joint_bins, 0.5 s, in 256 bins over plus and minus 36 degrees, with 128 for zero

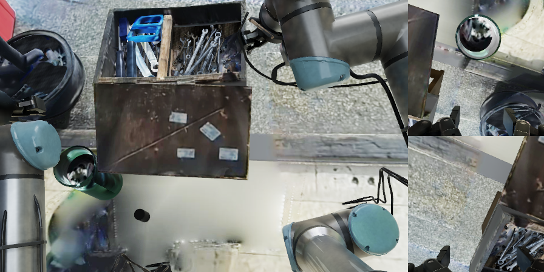R joints 86 -109 99 -99 -88 -4, 437 -199 419, 33 0 -94, -1 100 0, 88. L joints 81 -107 100 -103 -88 -5, 463 376 408, 34 -2 -94, 7 100 0, 61. Camera 4 -7 1064, 38 1 -93, -28 -95 -13

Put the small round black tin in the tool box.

128 129 127 128 128 129 255 119 125 132 135 127 127 181
